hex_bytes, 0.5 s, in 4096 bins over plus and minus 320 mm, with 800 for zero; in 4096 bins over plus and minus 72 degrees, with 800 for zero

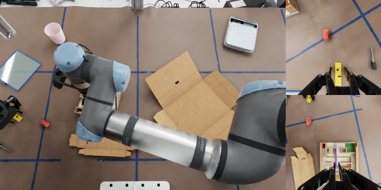R -190 716 257, -1 100 0, 20 0 98, 12. L -538 778 187, 0 100 0, -52 0 -85, 46. Camera 792, 1 94 35, 100 -1 0

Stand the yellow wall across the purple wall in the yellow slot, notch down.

8017FD801800800800DDC800800800800800800FFC
